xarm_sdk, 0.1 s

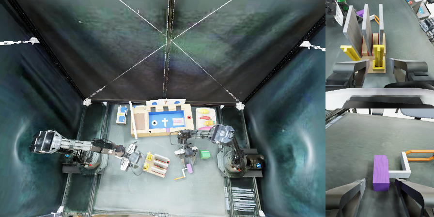R -23 -172 19, -83 -23 -50, -26 96 0, 46. L -38 136 146, -22 -67 -71, -95 30 1, 38. Camera -198 29 1249, 43 -2 -90, 2 -100 3
right.set_servo_cartesian([-22.8, -172.2, 18.7, -179.6, -60.0, -165.0])
right.set_gripper_position(603)
left.set_servo_cartesian([-37.8, 136.4, 146.0, 179.1, -45.0, -106.9])
left.set_gripper_position(495)

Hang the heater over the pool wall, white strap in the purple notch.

right.set_servo_cartesian([-23.0, -172.2, 18.6, -179.6, -60.0, -164.6])
right.set_gripper_position(24)
left.set_servo_cartesian([-37.8, 136.3, 146.0, 179.0, -45.1, -106.9])
left.set_gripper_position(497)
